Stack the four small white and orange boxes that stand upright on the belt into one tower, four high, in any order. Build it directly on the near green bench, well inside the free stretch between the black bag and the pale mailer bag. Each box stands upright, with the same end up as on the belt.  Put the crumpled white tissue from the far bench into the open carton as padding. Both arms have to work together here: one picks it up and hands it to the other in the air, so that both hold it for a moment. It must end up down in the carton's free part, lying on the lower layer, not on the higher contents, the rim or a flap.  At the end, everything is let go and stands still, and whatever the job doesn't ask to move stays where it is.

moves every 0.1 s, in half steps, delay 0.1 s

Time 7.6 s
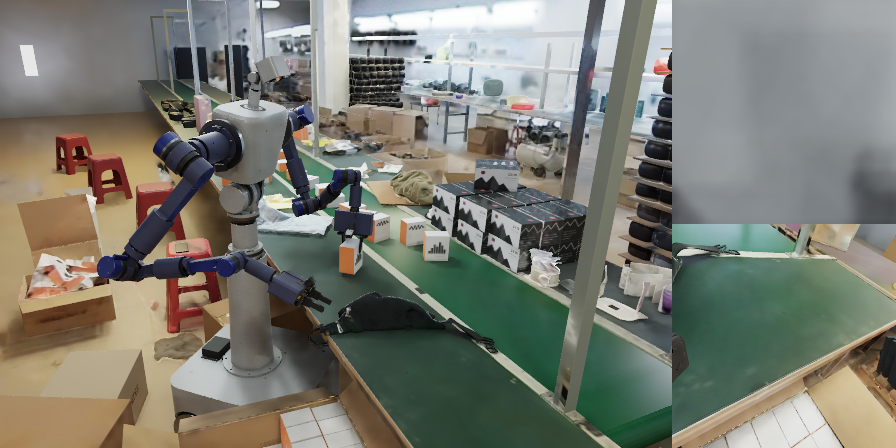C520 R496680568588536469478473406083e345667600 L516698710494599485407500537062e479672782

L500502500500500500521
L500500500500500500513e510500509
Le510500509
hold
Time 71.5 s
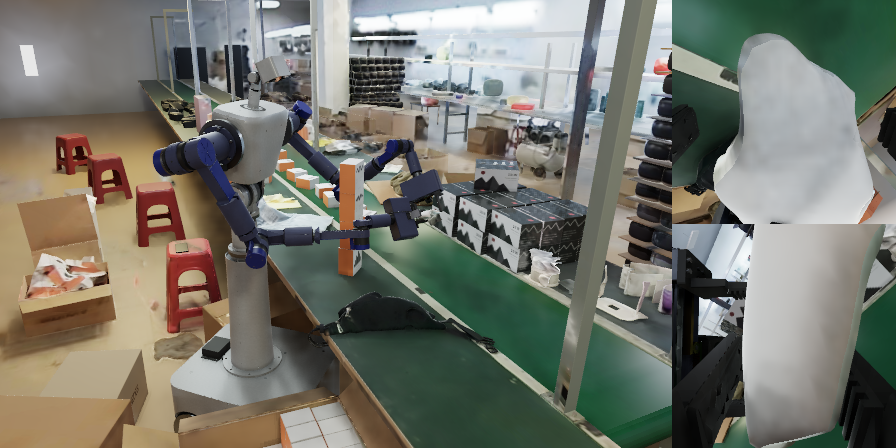C520 R584655691583511555525581447033e437660640 L590655705526578443582451470082e520652792

L483444540
L486456533
L490468525
L496484512
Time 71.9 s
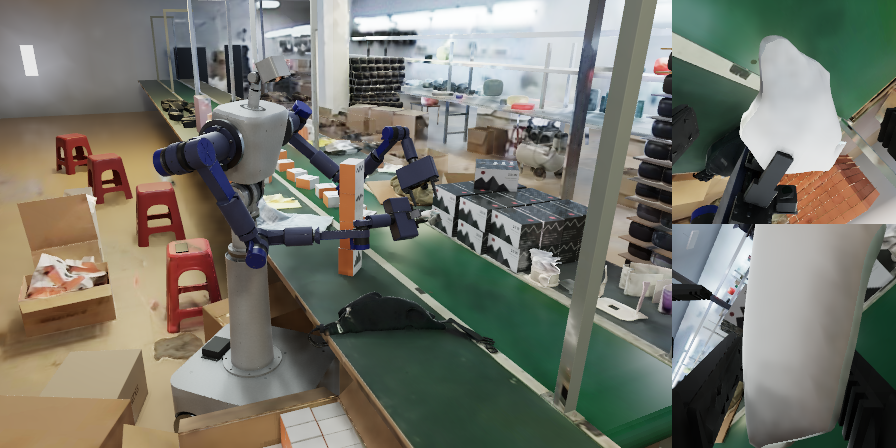C520 R584655691583511555525581447033e437660640 L587646712526578443582451470082e522650794

L501496502
hold
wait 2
R486500479
R473500459
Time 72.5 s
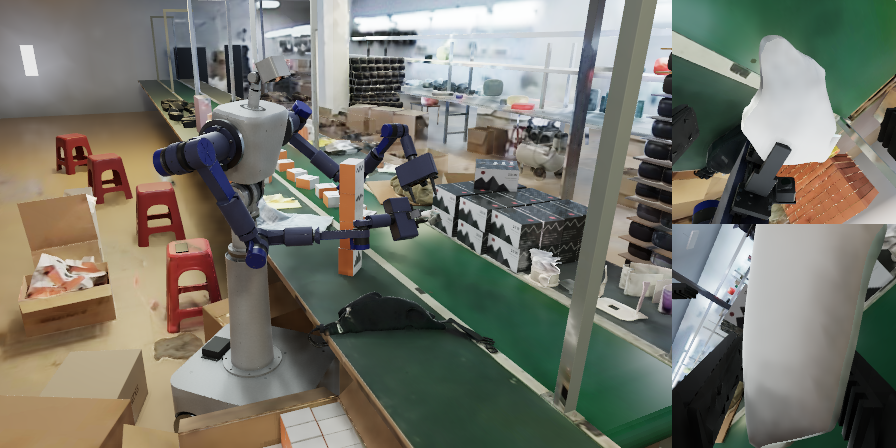C520 R583654689583511554524581447033e436661639 L586644713526578443582451470082e523650795

R459502440499502503500
R448502427496502506500
R437506412493504511500
R430502400490506514500
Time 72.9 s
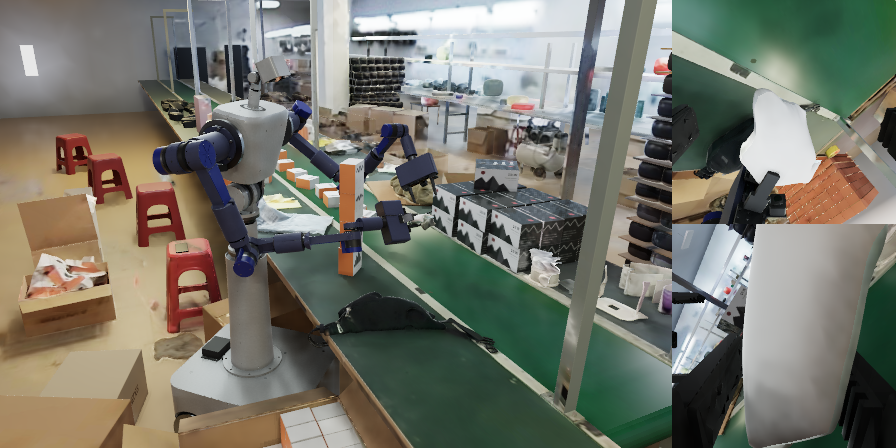C520 R572654674584516553520581445033e428667633 L586644713526578443582451470082e523649795

R428502398488506515500
R427504397486506515500
R427504397487506517500
R427502397489506517500
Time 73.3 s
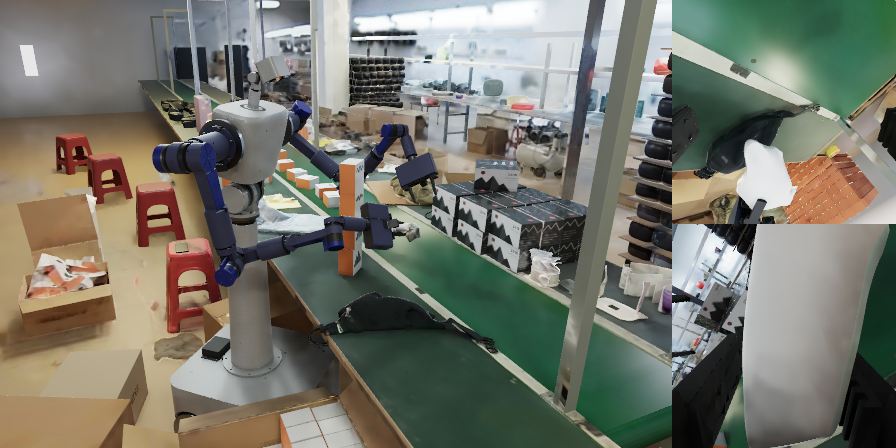C520 R558655654583528548508578439033e419672626 L586644713526578443582451470082e523649795

R429504396489506517500
R427504397490506519500
R427502397490506519500
R429502396490506519500
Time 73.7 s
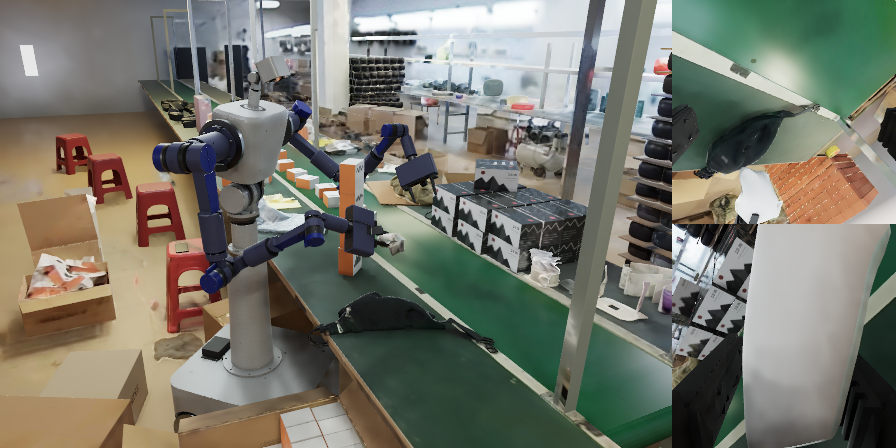C520 R542656632580543541495574433033e414674614 L586644713526578443582451470082e523649795

R429504396490506519500
R426506395490506519500
R424510395490506519500
R425514397490506519500
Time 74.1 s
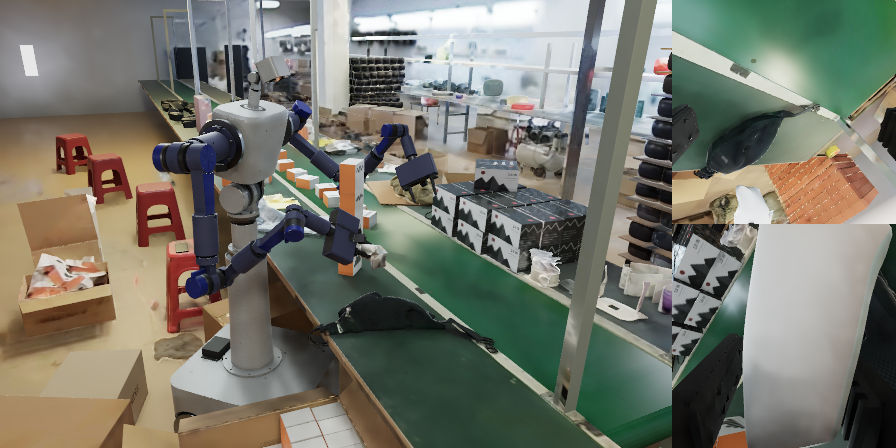C520 R526657609575557534482567428033e410675599 L586644713526578443582451470082e523649795

R423520398492506518500
R422524401492506518500
R421532405490506520500
R422536407490506520500
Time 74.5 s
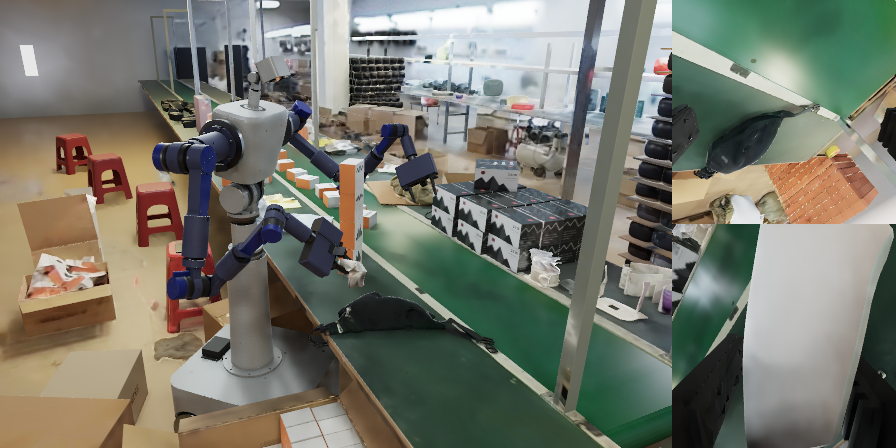C520 R510661588567569527469559425033e403673585 L586644713526578443582451470082e523649795

R421542409492508520500
R420548414494506519500
R420554418494506519500
R420558420492508520500
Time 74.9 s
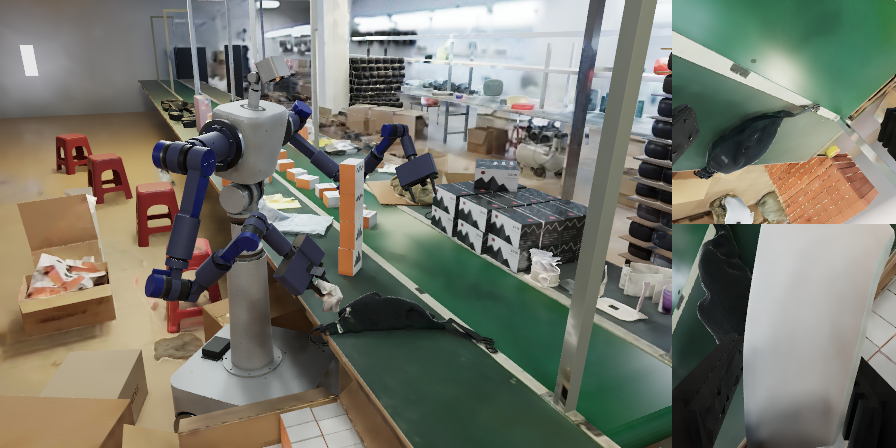C520 R491672567556581519456548424033e389671576 L586644713526578443582451470082e523649795

R420566425492506520500
R421570428494506519500
R421576435495506521500
R423580438495506521500
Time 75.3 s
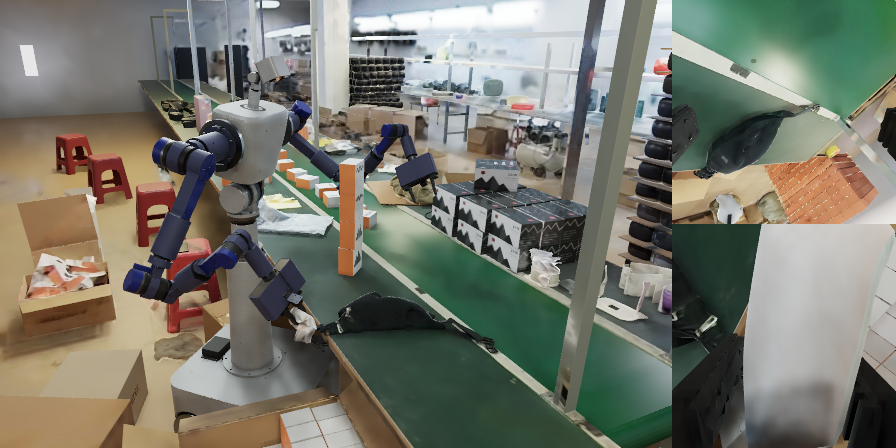C520 R476685553546588513448539424033e377669573 L586644713526578443582451470082e523649795

R424584442495508521500
R426588448495508521500
R427590450495506521500
R427590450497506520500
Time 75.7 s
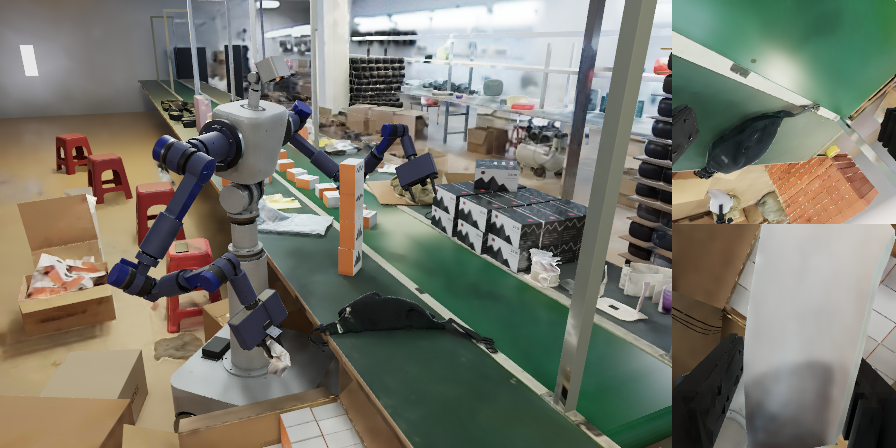C520 R458705539530595506438525426032e365667574 L586644713526578443582451470082e523649795

R429590451497506520500
R430594453497506520500
R438602456497506520500
R446606462497506520500
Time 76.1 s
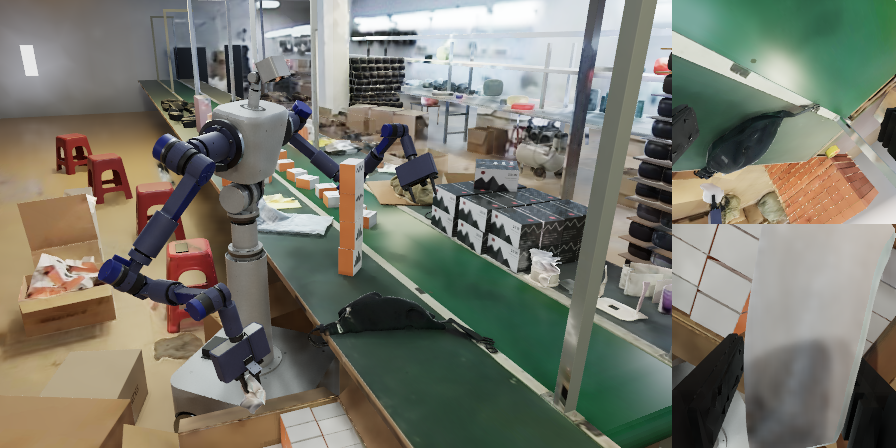C520 R443727528515599503431513429032e361666574 L586644713526578443582451470082e523649795

R458612471496506518500
R467618478496506518500
R478620487497504514500
R487622492499502509500
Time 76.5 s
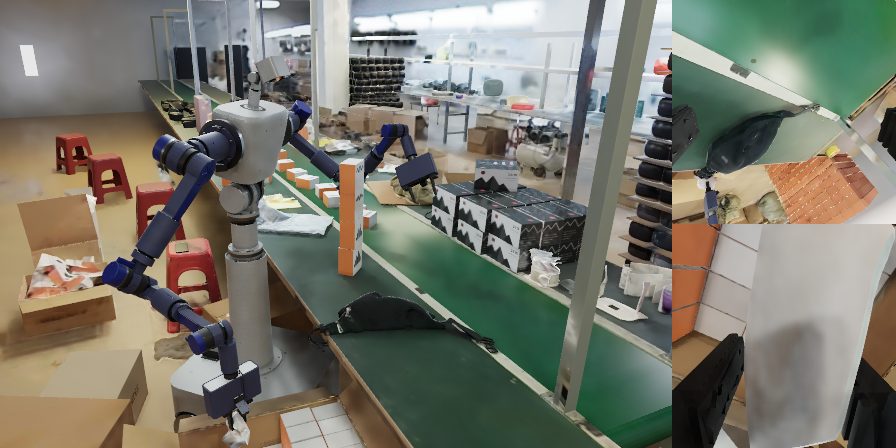C520 R435752523502600499427501431032e364667575 L586644713526578443582451470082e523649795

R495618498
R500614500
R501598502
R501582502
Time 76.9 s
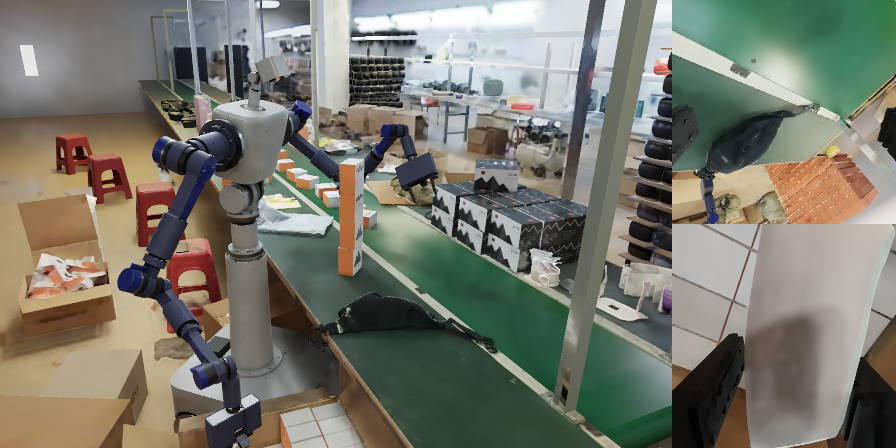C520 R434776522500600499427500431032e373670576 L586644713526578443582451470082e523649795

R500560500
R500544500
R503522501
R503504501
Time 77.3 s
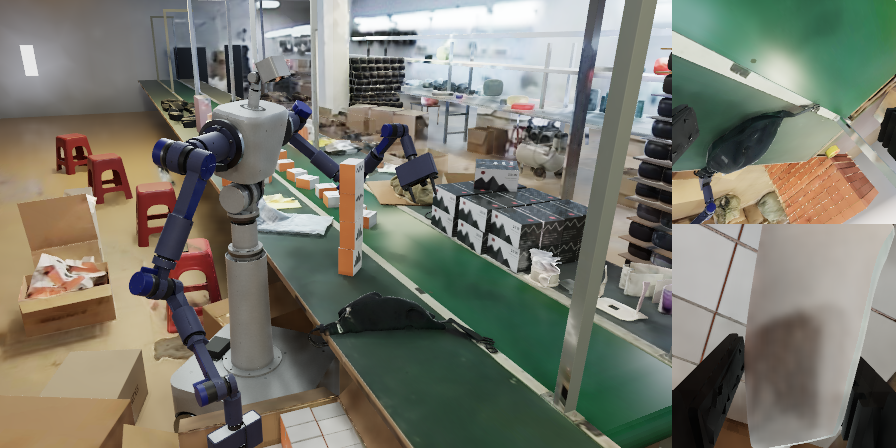C520 R434786522500600499427500432032e380671577 L586644713526578443582451470082e523649795

hold
hold
hold
R500500500500500500540
R500500500500500500540
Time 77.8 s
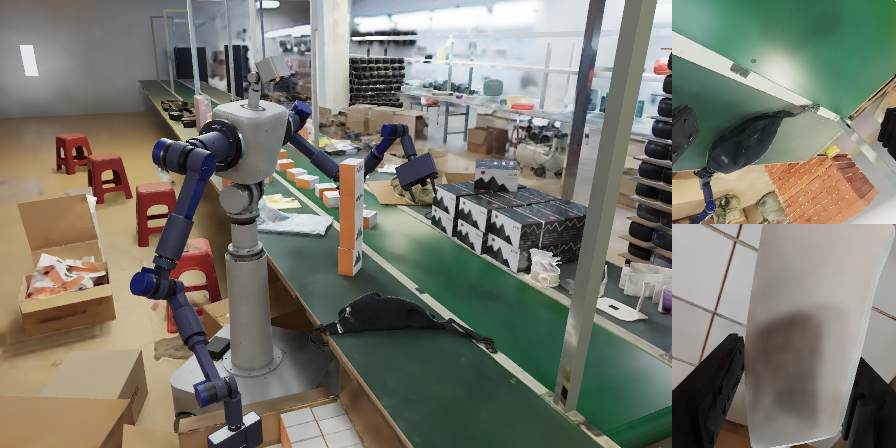C520 R434786522500600499427500432044e380671577 L586644713526578443582451470082e523649795

R500500500500500500538
R500500500500500500521
R500500500500500500505
hold
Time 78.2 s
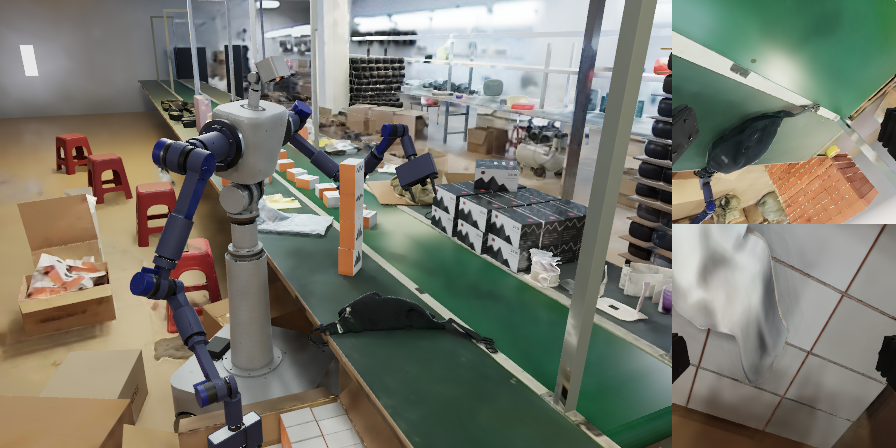C520 R434786522500600499427500432082e380671577 L586644713526578443582451470082e523649795

hold
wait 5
R500488500
R500474500
R500460500
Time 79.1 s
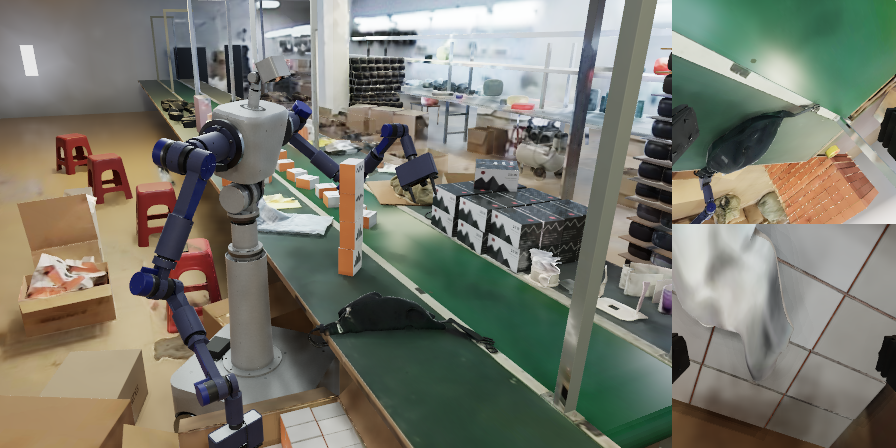C520 R435784523500600499428500431082e379671577 L586644713526578443582451470082e523649795

R500450500
R497438499
R499426498
R500418500
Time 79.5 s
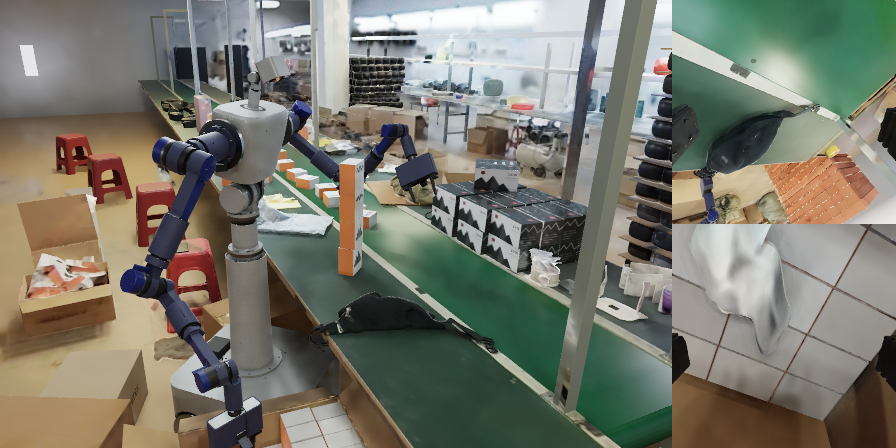C520 R435770523500600499428500431082e371669576 L586644713526578443582451470082e523649795

R500416500
R499426498
R499436498
R498450501
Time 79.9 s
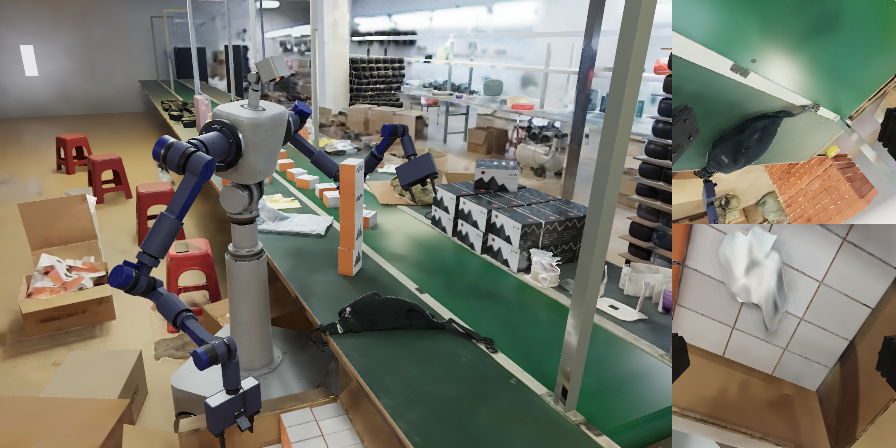C520 R435754523500600499428500431082e365667574 L586644713526578443582451470082e523649795

R500460500
R500480500
R500496500
hold
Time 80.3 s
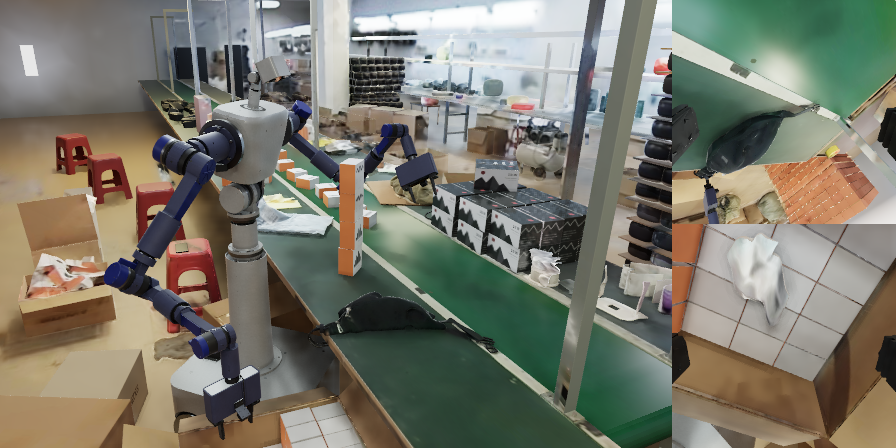C520 R435748523501600499428500431082e364666573 L586644713526578443582451470082e523649795

hold
hold
hold
hold
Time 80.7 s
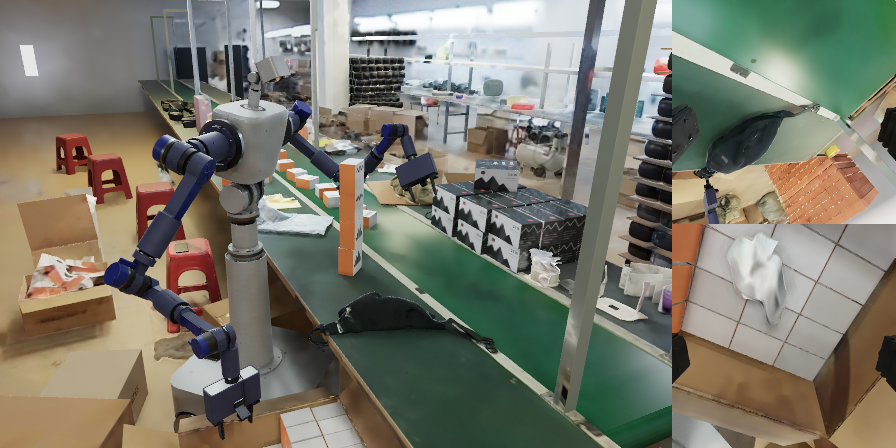C520 R435749523501600499428500431082e364666573 L586644713526578443582451470082e523649795

hold
hold
hold
hold
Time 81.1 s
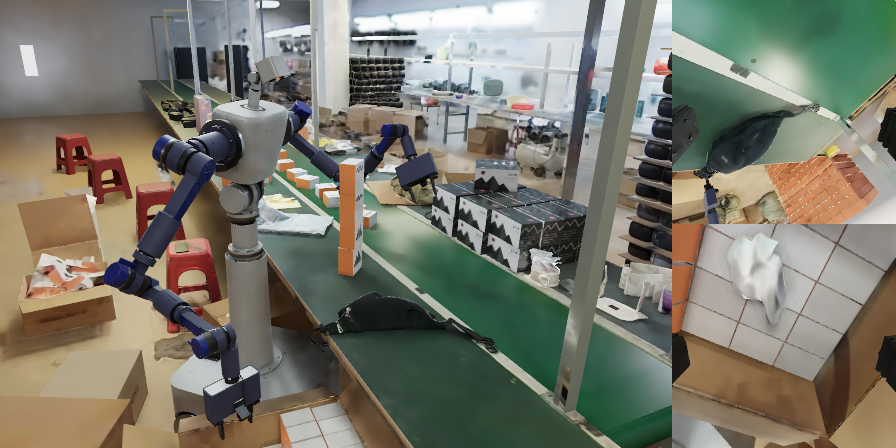C520 R435749523501600499428500431082e364666573 L586644713526578443582451470082e523649795

hold
hold
hold
hold
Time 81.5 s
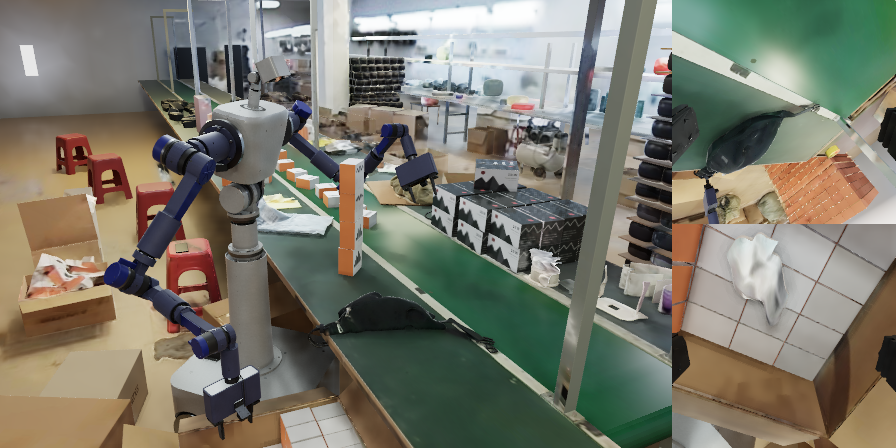C520 R435749523501600499428500431082e364666573 L586644713526578443582451470082e523649795

done
